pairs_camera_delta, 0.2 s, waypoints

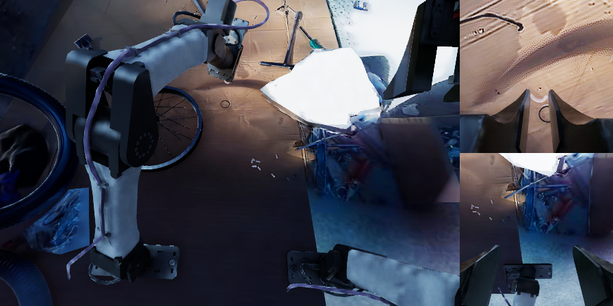R 289 -93 304, 3 -11 99, 100 6 -2, 87. L -7 -240 637, 27 -19 94, 90 39 -17, 22. Camera 559, -1 -39 -92

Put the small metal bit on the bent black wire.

R: position x=-10 y=+4 z=+30 rotation rx=-2.2 ry=-4.3 rz=-11.2 | L: position x=-63 y=-56 z=+26 rotation rx=+4.5 ry=-3.7 rz=-14.2 grip=-22
